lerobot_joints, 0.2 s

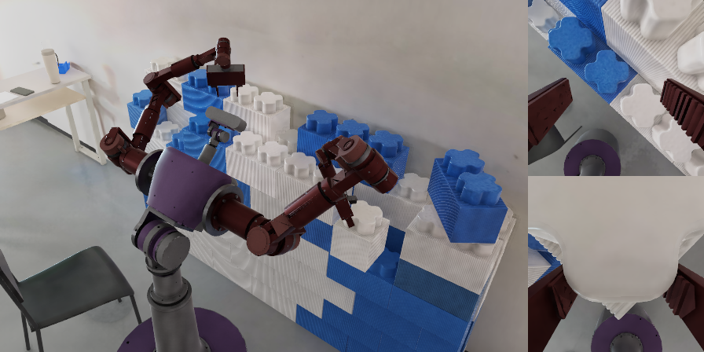R joints 105 56 -45 -115 108 76 105, 523 -410 957, 29 -27 -92, -69 -73 0, 55. L joints -74 66 -11 -79 -84 120 -92, 704 352 1161, 32 29 -90, 68 -74 1, 78. Base. Camera -668 -1010 2030, 63 53 -56, 64 -77 0
{"right_j1.pos": 104.9, "right_j2.pos": 56.0, "right_j3.pos": -44.7, "right_j4.pos": -115.2, "right_j5.pos": 108.0, "right_j6.pos": 75.8, "right_j7.pos": 105.0, "right_grip.pos": 60, "left_j1.pos": -73.7, "left_j2.pos": 66.4, "left_j3.pos": -11.5, "left_j4.pos": -78.8, "left_j5.pos": -84.4, "left_j6.pos": 119.7, "left_j7.pos": -92.4, "left_grip.pos": 85, "forward.pos": 0.0, "left.pos": 0.0, "turn_left.pos": 0.0}

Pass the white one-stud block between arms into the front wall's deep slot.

{"right_j1.pos": 101.0, "right_j2.pos": 54.4, "right_j3.pos": -48.5, "right_j4.pos": -116.9, "right_j5.pos": 101.7, "right_j6.pos": 71.4, "right_j7.pos": 107.0, "right_grip.pos": 17, "left_j1.pos": -75.6, "left_j2.pos": 65.5, "left_j3.pos": -7.7, "left_j4.pos": -78.6, "left_j5.pos": -86.9, "left_j6.pos": 118.3, "left_j7.pos": -93.7, "left_grip.pos": 84, "forward.pos": -0.1, "left.pos": 0.0, "turn_left.pos": 0.0}
